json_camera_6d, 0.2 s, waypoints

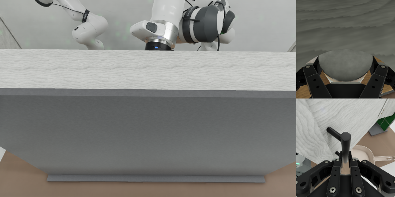R -666 -235 826, 70 61 37, -34 74 -57, 16. L -7 12 480, -23 97 -9, -96 -22 15, 77. Camera 879, 1 -60 -80
{"right": {"position": [-0.666, -0.235, 0.826], "rotation": [0.622, -0.277, -0.732, -0.344, 0.744, -0.573], "gripper": 0.016}, "left": {"position": [-0.007, 0.012, 0.480], "rotation": [-0.130, -0.120, -0.984, -0.964, -0.219, 0.154], "gripper": 0.077}}

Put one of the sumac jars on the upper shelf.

{"right": {"position": [-0.663, -0.232, 0.821], "rotation": [0.613, -0.284, -0.737, -0.342, 0.746, -0.571], "gripper": 0.000}, "left": {"position": [-0.007, 0.012, 0.480], "rotation": [-0.130, -0.118, -0.984, -0.964, -0.217, 0.153], "gripper": 0.088}}
